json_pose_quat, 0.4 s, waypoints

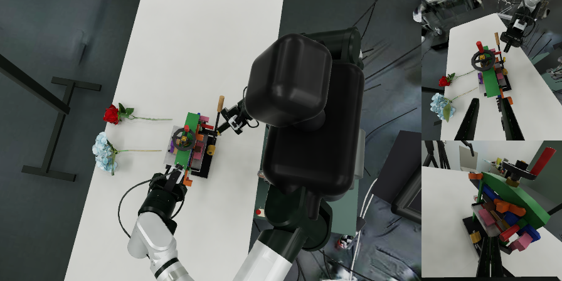R 219 -58 186, 65 66 -38, 76 -56 32, 0. L 333 175 335, -5 -72 -70, -96 22 -17, 36. Camera 198 234 1250, 5 -22 -97, -98 -22 0
{"right": {"position": [0.219, -0.058, 0.186], "rotation": [0.122, -0.699, -0.452, -0.541], "gripper": 0.000}, "left": {"position": [0.333, 0.175, 0.335], "rotation": [0.251, 0.546, -0.741, 0.299], "gripper": 0.036}}

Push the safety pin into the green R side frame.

{"right": {"position": [0.223, -0.058, 0.185], "rotation": [0.122, -0.698, -0.453, -0.540]}, "left": {"rotation": [0.252, 0.547, -0.741, 0.299]}}
